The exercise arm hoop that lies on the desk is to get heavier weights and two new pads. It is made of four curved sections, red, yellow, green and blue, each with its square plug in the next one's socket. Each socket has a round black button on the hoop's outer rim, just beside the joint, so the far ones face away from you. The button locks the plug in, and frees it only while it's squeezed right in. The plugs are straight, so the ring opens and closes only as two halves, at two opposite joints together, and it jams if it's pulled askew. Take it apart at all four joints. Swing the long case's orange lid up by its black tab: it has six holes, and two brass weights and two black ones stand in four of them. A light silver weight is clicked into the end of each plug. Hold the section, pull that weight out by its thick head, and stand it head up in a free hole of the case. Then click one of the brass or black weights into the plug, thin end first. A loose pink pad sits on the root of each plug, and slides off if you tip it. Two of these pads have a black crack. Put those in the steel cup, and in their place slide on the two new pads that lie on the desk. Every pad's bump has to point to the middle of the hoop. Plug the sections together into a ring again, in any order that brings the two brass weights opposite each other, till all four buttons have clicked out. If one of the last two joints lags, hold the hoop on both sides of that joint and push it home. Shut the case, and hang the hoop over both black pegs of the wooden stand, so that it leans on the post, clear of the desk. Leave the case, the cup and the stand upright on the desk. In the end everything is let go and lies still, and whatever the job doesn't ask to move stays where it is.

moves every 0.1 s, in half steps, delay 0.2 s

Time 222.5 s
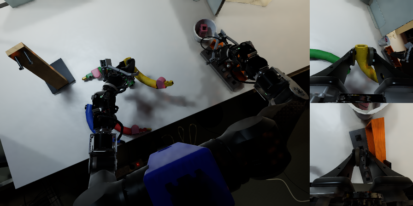C580 R568714334484593533590500544012e595643273 L480696321534545583583444497030e465665226

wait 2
R500510500
R499522498499498498490
R497528497
R496526498
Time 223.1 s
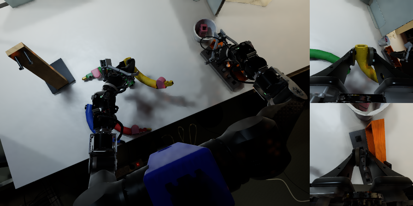C580 R568715335484593533590500544012e594643274 L480696321534545583583444497030e465665226

R497522500
R498520501
R500512500
R500504500
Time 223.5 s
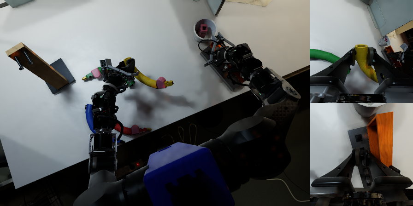C580 R568719335484593532590500544012e592645274 L480696321534545583583444497030e465665226

hold
hold
R500500500500500500514
R500500500500500500513
R500500500500500500510
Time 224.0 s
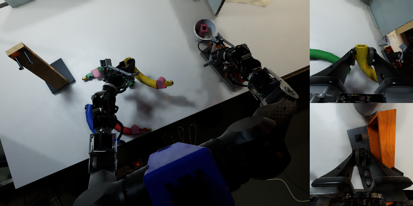C580 R567720335484593532590500544013e591646274 L480696321534545583583444497030e465665226

hold
hold
hold
R500480500
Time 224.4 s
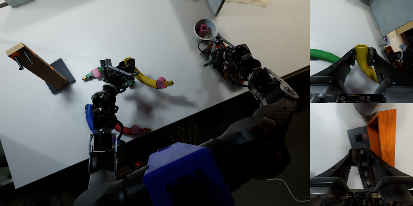C580 R567720335484593532590500544024e591646274 L480696321534545583583444497030e465665226

R500460500
R495460510503500503500
R496472517504500502500
R484488527507500502500
R473494539511502504500
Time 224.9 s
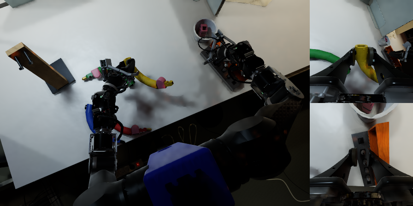C580 R566715336482593533589501546024e593644275 L480696321534545583583444497030e465665226

R475514532507502505500
R485532513
R494538502
R494534500
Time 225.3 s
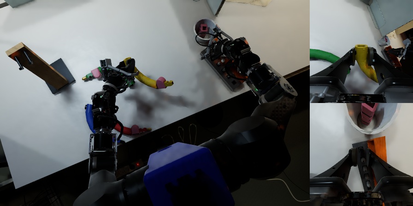C580 R563715341481591538590500545024e589646277 L480696321534545583583444497030e465665226

R494518500
R497506500
hold
hold
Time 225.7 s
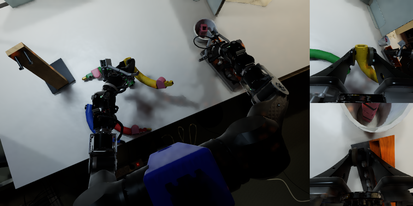C580 R562720342481591537590500544024e586648278 L480696321534545583583444497030e465665226

hold
hold
R499500498501500502477
R496500498501500502477
R499500498500500500489
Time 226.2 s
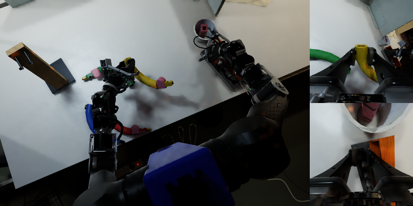C580 R562720342481591538590500544018e586648278 L480696321534545583583444497030e465665226

R500502497500500500489
R504492499500500500489
R506482500
R506468500
R505456503
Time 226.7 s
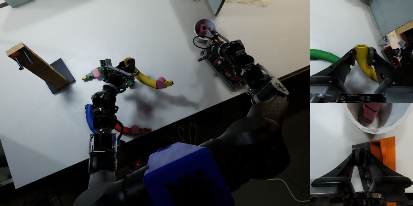C580 R562720342480591538589501545012e586648278 L480696321534545583583444497030e465665226

R506458500
R507462502
R508478501
R507492502
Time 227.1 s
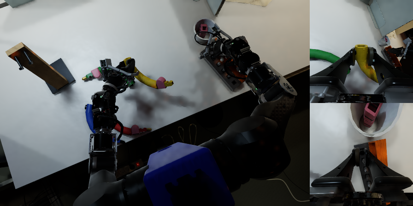C580 R561713342480590537589501545012e590645277 L480696321534545583583444497030e465665226

R504498499
R504500499
R504500499
R504500499
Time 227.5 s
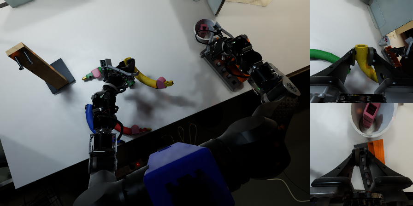C580 R562711342480590538589501546012e591644277 L480696321534545583583444497030e465665226

R504498499
hold
hold
hold
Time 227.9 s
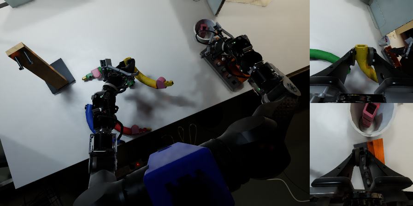C580 R562711342480590538589501545012e591644277 L480696321534545583583444497030e465665226

hold
R487486482502498512490
R473472462505494525490
R462456430507488539490
R454448408507486549490
R451444392507484552490
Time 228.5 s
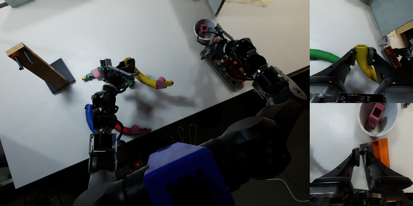C580 R557706338468586540588511547012e596642272 L480696321534545583583444497030e465665226

R451446387505484553490
R450446385504482554490
R449446386504484554490
R453450398504486549490e510502428
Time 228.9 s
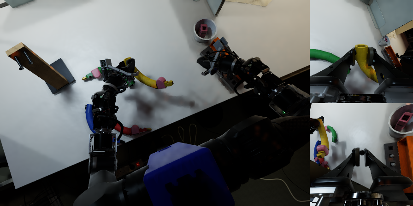C580 R545692320433562541572539557012e606637259 L480696321534545583583444497030e465665226

R455456407502488546490e500510435
R459474435500494534490
R461492457501496523490
R463506481502498512490
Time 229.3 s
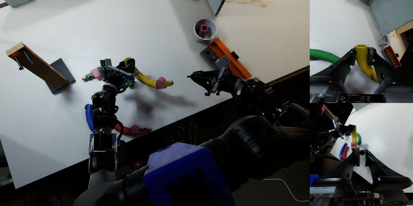C580 R537682304414537536551556565012e608636248 L480696321534545583583444497030e465665226

R465514493500498506490
R479506502e491512511
R490502503e499502511
R497500503
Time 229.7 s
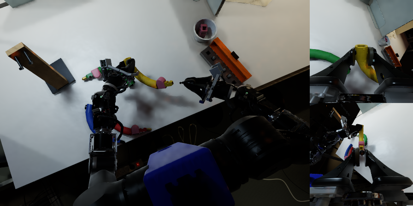C580 R530682298410528533544560567012e605641245 L480696321534545583583444497030e465665226

hold
hold
hold
hold
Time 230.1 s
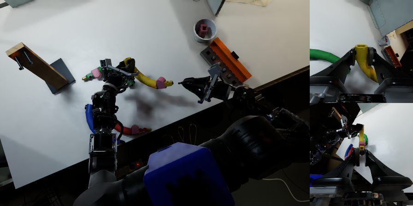C580 R529682298410528533543561567012e605641246 L480696321534545583583444497030e465665226

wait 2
R488508502
R476516502501502502490
R473516502
R474512501
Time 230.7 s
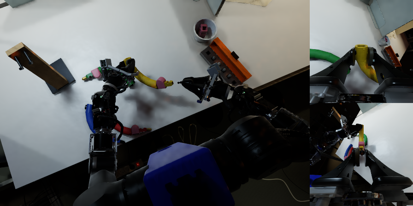C580 R528683298410528534544560567012e604642246 L480696321534545583583444497030e465665226

R486506502e495506510
R493500501e499500508
hold
hold
